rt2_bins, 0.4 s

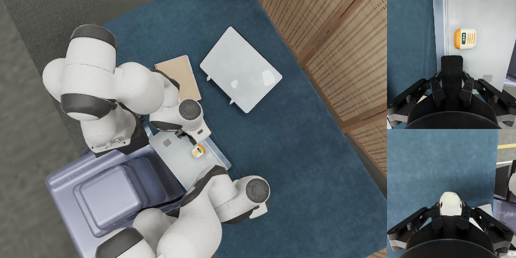R 318 -213 112, 0 0 -100, -100 8 0, 49. L 259 94 36, 0 -1 -100, -98 -21 0, 58. Camera 157 -130 1369, 8 16 -98, 89 -45 0

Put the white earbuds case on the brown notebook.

0 128 128 128 128 128 128 227 126 110 158 129 128 128 1
